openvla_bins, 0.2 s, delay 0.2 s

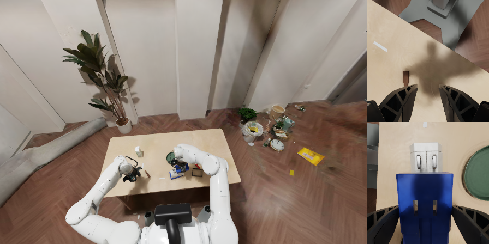R -8 372 1219, -1 68 73, -26 -70 66, 64. L -354 433 1151, 17 65 74, -78 55 -30, 30. Camera 1257, 0 -68 -73

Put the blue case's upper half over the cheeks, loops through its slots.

127 128 128 129 128 127 71 128 128 128 128 128 128 97
